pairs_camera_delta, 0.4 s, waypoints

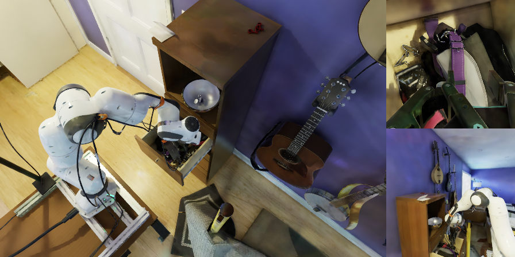R -96 79 1354, -26 28 92, -55 -83 9, 46. Camera 1327, 0 -45 -89

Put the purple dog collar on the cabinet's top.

position x=+16 y=+4 z=+25 rotation rx=+0.8 ry=+0.6 rz=-0.3 grip=+1
